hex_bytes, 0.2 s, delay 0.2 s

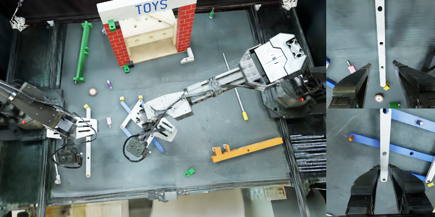R -33 770 184, 0 100 0, -85 0 53, 13. L -280 767 176, 0 100 5, -100 0 -8, 36. Camera 818, -1 95 32, 100 1 0

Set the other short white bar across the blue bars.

80F8078117FD8047E0E0680080080080080080063A
